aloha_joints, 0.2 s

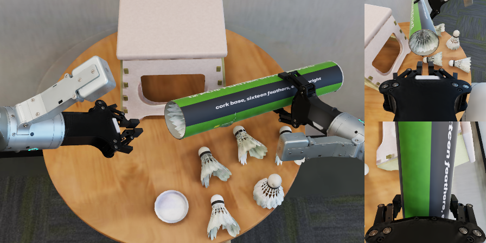R joints 54 43 -72 -64 -7 -16 4, 636 -186 135, 74 58 -36, 48 -6 88, 67. L joints -68 57 74 -97 -53 26 -34, 497 92 241, 35 -72 -61, -92 -39 -7, 10. Camera 157 4 859, 50 1 -87, 1 -100 -1
[-1.182, 1.000, 1.292, -1.690, -0.928, 0.449, -0.588, 0.14, 0.938, 0.752, -1.262, -1.118, -0.123, -0.287, 0.074, 0.95]

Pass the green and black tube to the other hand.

[-1.184, 1.042, 1.304, -1.698, -0.862, 0.346, -0.655, 0.26, 0.933, 0.789, -1.275, -1.187, -0.148, -0.308, 0.086, 0.38]
